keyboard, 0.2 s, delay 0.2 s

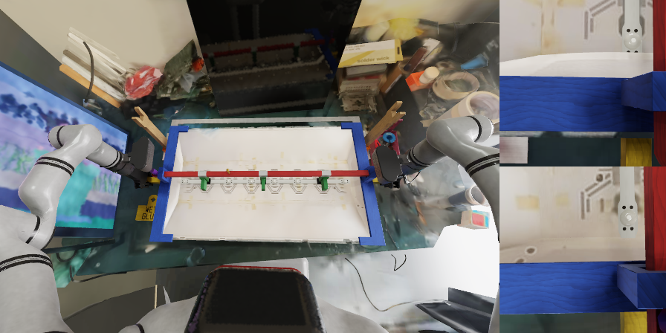R 415 707 203, 7 100 -1, 1 1 100, 20. L -416 713 217, 0 100 0, -2 0 -100, 20. Camera 750, -6 94 35, 100 6 0

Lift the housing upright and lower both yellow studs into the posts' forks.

R> r2 x20 L> d1 r2 w1 x20
